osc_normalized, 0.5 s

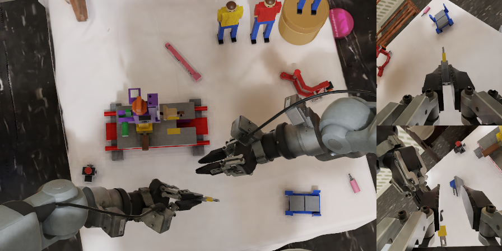R 307 -48 167, 6 85 -52, 75 -38 -54, 27. L 252 -26 115, -6 -83 -56, -77 39 -50, 8. Camera 107 33 1359, 23 -6 -97, -25 -97 0

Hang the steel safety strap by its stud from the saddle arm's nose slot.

[-0.005, -0.002, -0.005, -0.001, 0.002, 0.006, 0.49, 0.171, 0.134, 0.134, 0.081, -0.371, -0.435, 1.00]
